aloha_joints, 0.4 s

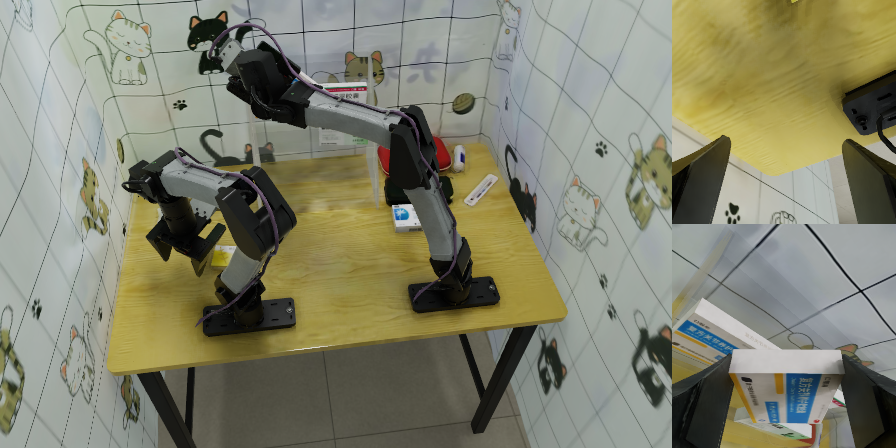R joints 57 116 115 -14 55 -34, 414 123 345, 99 0 -15, 11 -68 73, 80. L joints 45 66 49 -72 5 82, 99 358 103, 7 -5 -100, -59 -81 0, 87. Camera -692 134 1069, 66 -9 -74, -13 -99 0
[0.794, 1.156, 0.855, -1.264, 0.085, 1.424, 1.00, 0.991, 2.024, 2.000, -0.247, 0.968, -0.601, 0.92]

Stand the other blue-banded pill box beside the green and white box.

[0.794, 1.156, 0.855, -1.264, 0.085, 1.424, 1.00, 1.000, 2.061, 1.974, -0.080, 1.015, -0.629, 0.84]
